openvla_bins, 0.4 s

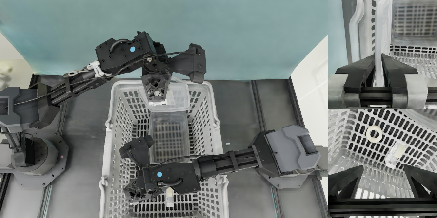R -31 232 629, -2 40 92, 89 -40 19, 60. L -8 -68 596, 13 24 96, 3 97 -24, 4. Camera 840, 2 -40 -92

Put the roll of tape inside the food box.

118 135 138 128 149 174 240 128 128 128 128 128 128 0
